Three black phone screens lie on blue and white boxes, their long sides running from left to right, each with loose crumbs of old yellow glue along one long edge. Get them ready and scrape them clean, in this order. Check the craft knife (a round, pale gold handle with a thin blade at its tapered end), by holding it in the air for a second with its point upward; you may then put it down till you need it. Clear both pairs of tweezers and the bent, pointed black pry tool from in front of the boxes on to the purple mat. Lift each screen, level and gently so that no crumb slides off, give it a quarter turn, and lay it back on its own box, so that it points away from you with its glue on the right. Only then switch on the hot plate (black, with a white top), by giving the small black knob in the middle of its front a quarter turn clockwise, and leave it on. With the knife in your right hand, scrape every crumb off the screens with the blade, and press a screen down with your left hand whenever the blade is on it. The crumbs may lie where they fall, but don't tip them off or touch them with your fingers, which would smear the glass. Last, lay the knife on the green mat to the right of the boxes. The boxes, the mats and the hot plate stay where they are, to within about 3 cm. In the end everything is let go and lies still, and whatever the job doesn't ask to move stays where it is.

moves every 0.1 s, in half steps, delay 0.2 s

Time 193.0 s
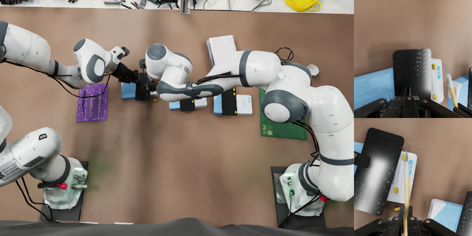C569 R483764384495599509595502530007e589659328 L457770399555584499584445499001e361636343

R493500504 L512512511499502493500
R494500502 L512512511499502493500
R494502502 L512512511499502493500
R497502503 L512512511499502493500
L512512511499502493500
L512512511499502493500
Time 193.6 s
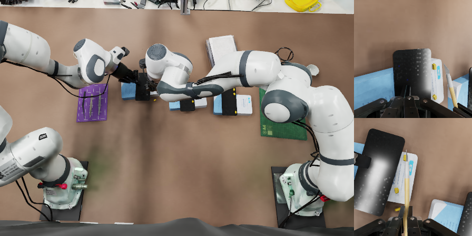C569 R483764384494599509595503530007e589659328 L457770399555584499584445499001e361636343

L512512511499502493500
L512512511499502493500
L512512511499502493500
L512512511499502493500
L512512511499502493500
R497502500 L512512511499502493500
R502476496 L506494510499502493500
R506452492498498501493 L501476507499502493500
R530442477497494500493 L512458505499502493500
R557440462497492497493 L523442502499502493500
R585446446498490494493 L530428498499500493500
R579460451498492494493 L523440499
R588470446499490493493 L538450492
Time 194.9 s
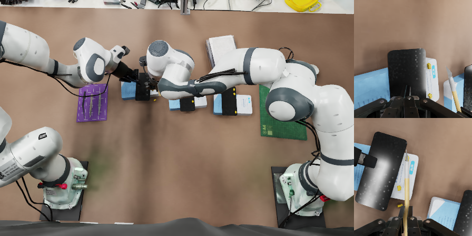C569 R484758383493599508595504531007e591655327 L459767399556583499583444498001e361636343

R593476442498490494493 L552460484
R597480435499488496493 L573464477
R585482446499490496493 L567470483
R590482445500490494493 L575472486
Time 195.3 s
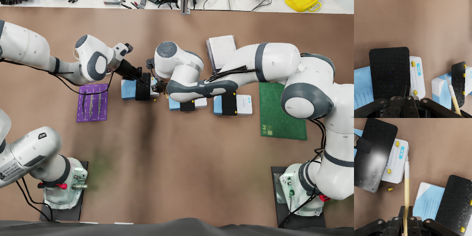C569 R493755377494600506594503535007e598644325 L465761397557582499582443497001e362634341

R593482442500490494493 L579472491
R599484437499488496493 L584474494
R585484446500490497493 L569478501
R588486446500490497493 L572480502
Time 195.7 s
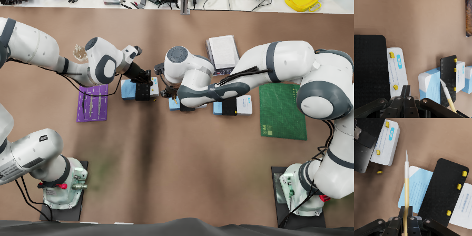C569 R503755370496600505592502539007e604636322 L476760392557582498582443497001e369633342

R590488445500490497493 L575484502
R596492440499488496493 L584486500
R582490448502490496493 L569486501
R583494450502490496493 L575488499
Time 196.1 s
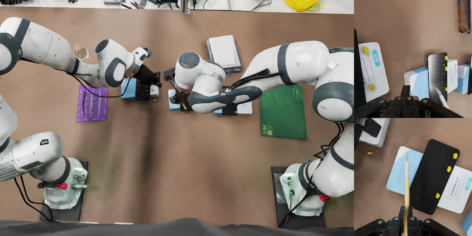C569 R514755363497600503591502542007e610629318 L487759389557582498582443497001e377633343

R585498449502490496493 L580492498
R591502443502490496493 L590496497
R575498455503492497493 L574496500
R560508465503492497493 L578502499
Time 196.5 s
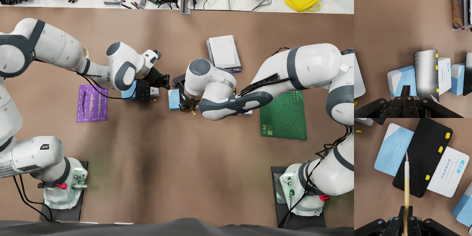C569 R525758355499600501589501546007e615624313 L499760386556583499583444496001e386634344

R545516475504494499493 L575510499497496497500
R534522481503494500493 L575516499496496495500
R525518489503494500493 L564514504496496495500
R519516497504496499493 L548524507495496494500
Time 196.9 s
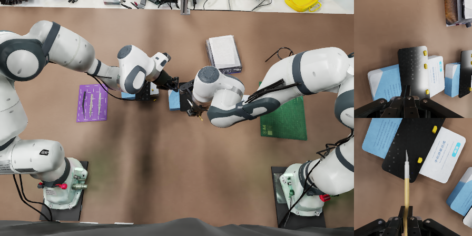C569 R532761350499600501588500548007e617622311 L508761383555583499583445495001e395635343

R513516502504496499493 L533532511495494494500
R507516505504496499493 L523538515495494494500
R504514505504494499493 L520530514495494494500
R501512504504494499493 L519526513495496494500
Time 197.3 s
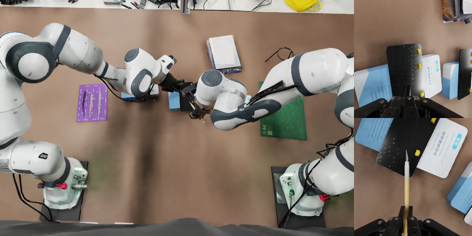C569 R534764349499600500588501548007e617622311 L512763382555583500583445495001e399637344

R501508504504494499493 L519522513496498495500
R500508506506494498493 L519520513
R500506506506494498493 L519522513
R500506506506494498493 L519522513
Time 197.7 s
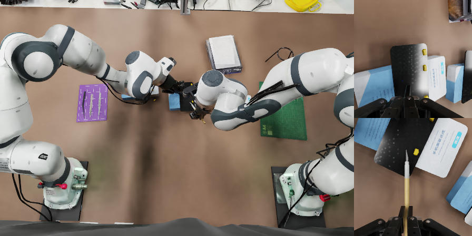C569 R534764349499600500588501547007e617622311 L512767382556583499583444497001e400640346

R497506503504496499493 L518524511
R497504500 L516520513
L516514513
L515512511
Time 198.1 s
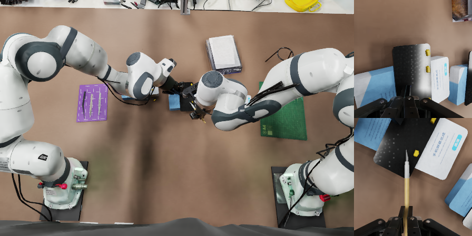C569 R534765350499600502587500550007e617622311 L513769382556583500583444498001e401642347

L515512511
L512512508
L510512505
L506512500
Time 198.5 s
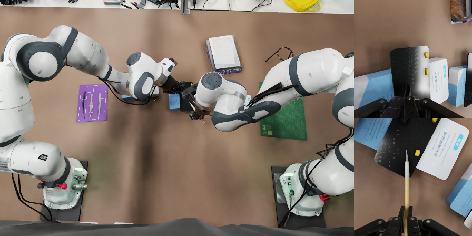C569 R534765349499600502587499550007e616622311 L514769383556583500583444497001e402642348

L504512499
L503512497
L503512497
R498506507 L503512497
R498514513 L503512497
R499514511 L503512497
R495512507 L503512497
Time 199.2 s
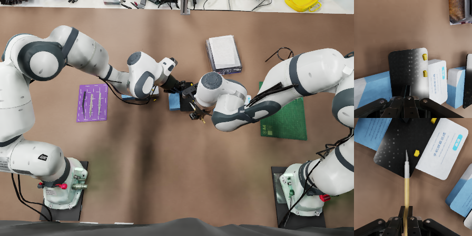C569 R534766350499600503587499550007e616623311 L514769384557582500582443497001e402643348

R494508502 L503512497
R491504502 L503512497
R491502502 L503512497
R491502502 L503512497
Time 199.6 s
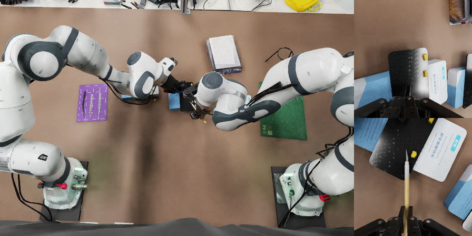C569 R535767351500600503587499549007e616623312 L514769384557582500582443497001e402643348

R493504501 L503512497
R496504501 L503512497
R498504501500522500493 L503512497
R500502500500546500493 L503512497
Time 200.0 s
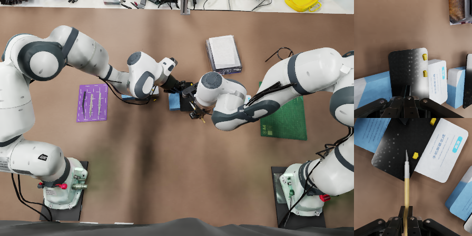C569 R534767351499600503587500550007e616623312 L514769384557582500582443497001e402643348

R502502499498564501493 L503512497
R502500496498570501493 L503512497
R502498496497554503493 L503512497
R503496495497538503493 L503512497
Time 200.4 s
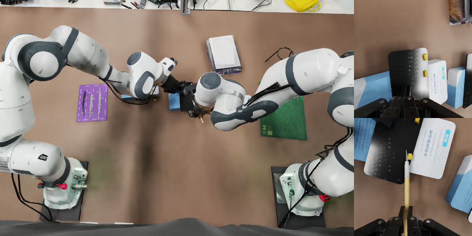C569 R534767351500600503596499529007e615624312 L514769384557582500582443497001e402643348

R503480497497518503493 L503512497
R501464502497506503493 L503512497
R500464518496488501493 L503512497
R503468534496472501493 L503512497
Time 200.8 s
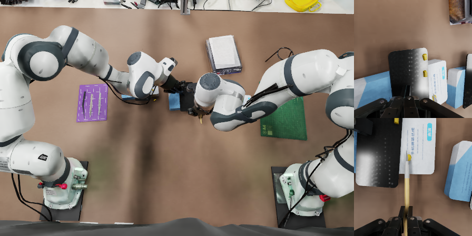C569 R534767352500600504599500512007e614624312 L514769384557582500582443497001e402643348

R507474549496458498493 L503512497
R508480556494452500493 L503512497
R507488554493450498493 L503512497
R502496551493452498493 L503512497
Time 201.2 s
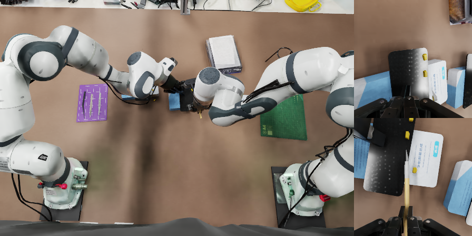C569 R533764358500600506597499526007e615624313 L514769384557582500582443497001e402643348

R498508531492464499493 L503512497
R497518515493476501493 L503512497
R498524501494486500493 L503512497
R499526496494492500493 L503512497
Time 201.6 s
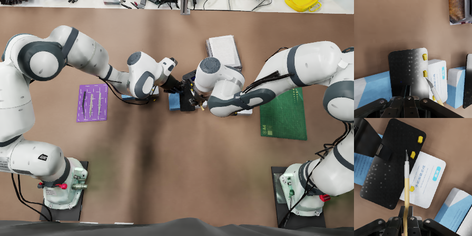C569 R534764367499600505589498546007e615626316 L514769384557582500582443497001e402643348

R500516497497494500493 L503512497
R499506498 L503512497
L503512497
L503512497
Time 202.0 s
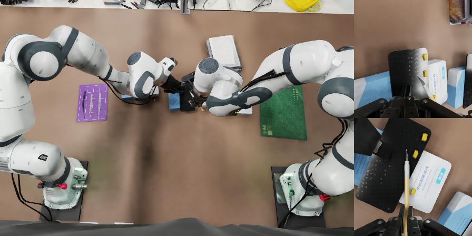C569 R533768367500600503588498548007e614628319 L514769384557582500582443497001e402643348

L503512497
L503512497
R500500497497520503493 L503512497
R500500497497544503493 L503512497
R500500497498566504493 L503512497
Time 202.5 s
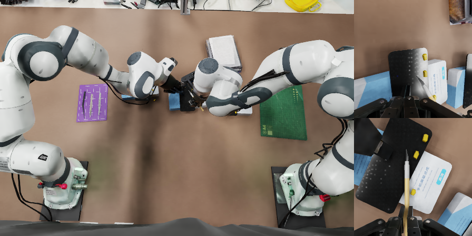C569 R533768367500600503587498549007e614628319 L514769384557582500582443497001e402643348

R500498497498576504493 L503512497
R500498494497562503493 L503512497
R498496491497544503493 L503512497
R499478493497524503493 L503512497
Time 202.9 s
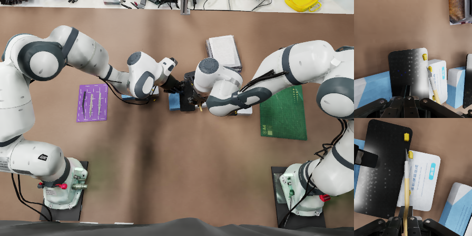C569 R534769367500600504598499520007e613628319 L514769384557582500582443497001e402643348

R499462496497512503493 L503512497
R498462507498492501493 L503512497
R499464517498476501493 L503512497
R501468523497462500493 L503512497
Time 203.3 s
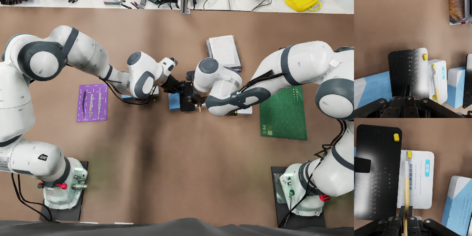C569 R533768368499600503599500515007e613628319 L514769384557582500582443497001e402643348

R505472527497456497493 L503512497
R503478529496456498493 L503512497
R501484528496456498493 L503512497
R498498520496468498493 L503512497
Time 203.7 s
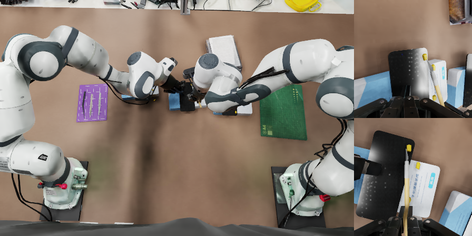C569 R533766372499600504594499534007e614628320 L514769384557582500582443497001e402643348

R498512510496480498493 L503512497
R497520503496490498493 L503512497
R497524500 L503512497
R497514503 L503512497
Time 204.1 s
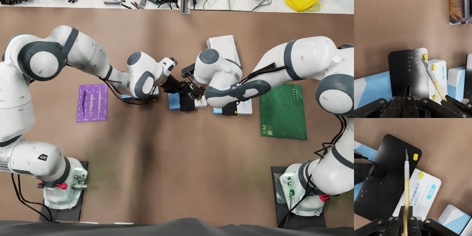C569 R533766375499600503587499549007e614629322 L514769384557582500582443497001e402643348

R498504504 L503512497
R498498504 L503512497
L503512497
L503512497
